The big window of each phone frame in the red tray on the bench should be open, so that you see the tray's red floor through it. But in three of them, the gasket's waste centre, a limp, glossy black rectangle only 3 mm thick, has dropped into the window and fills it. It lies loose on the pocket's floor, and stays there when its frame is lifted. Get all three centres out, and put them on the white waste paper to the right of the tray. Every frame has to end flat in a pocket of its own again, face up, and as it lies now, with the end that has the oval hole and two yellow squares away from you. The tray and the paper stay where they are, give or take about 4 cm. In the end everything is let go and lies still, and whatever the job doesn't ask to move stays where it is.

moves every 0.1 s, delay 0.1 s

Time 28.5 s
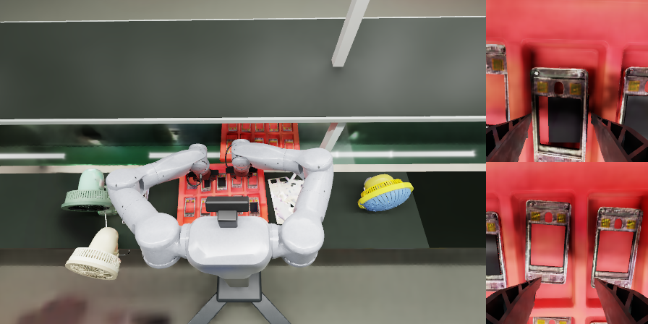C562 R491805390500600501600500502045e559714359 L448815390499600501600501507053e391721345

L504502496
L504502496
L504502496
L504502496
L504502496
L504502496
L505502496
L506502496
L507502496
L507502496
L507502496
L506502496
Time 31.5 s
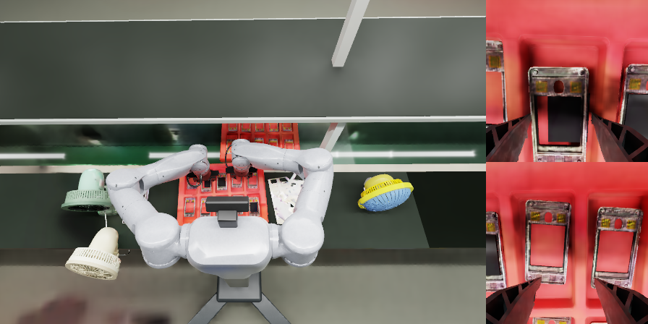C562 R491805390500600501600500502045e559714359 L448816389499600501600500507054e391721345

L502502497
L503501497
L502501497
L502501498
L502501498
L502501498
L502501498499500499495
L502501498499500499495
L501501498499500500492
L500501498499500500492
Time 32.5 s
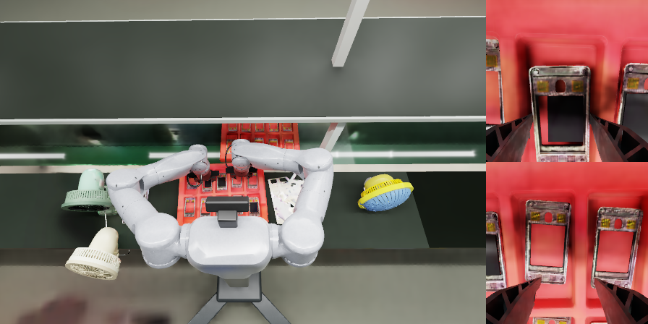C562 R491805390500600501600500502045e559714359 L449816389500600500600500507049e391721345

L500501498500500500492
L500501498500500500495
L500501498499500500506
hold
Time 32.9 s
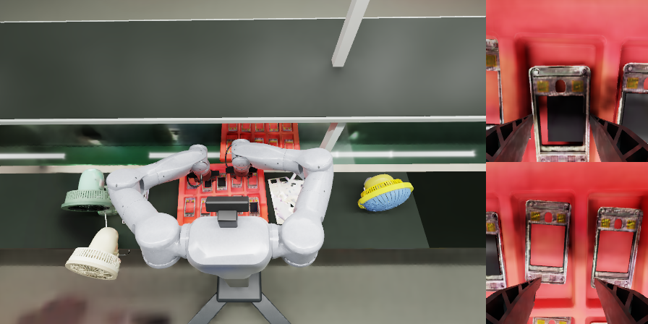C562 R491805390500600501600500502045e559714359 L449816389500600500600500507048e391721345

hold
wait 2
L500498499
L500495499
L500489500
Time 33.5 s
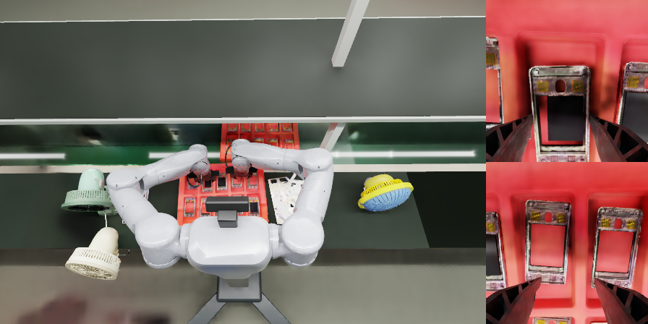C562 R491805390500600501600500502045e559714359 L449816388500600499600500507048e391721345

L500483502
L500484503
L501487503
L501492503
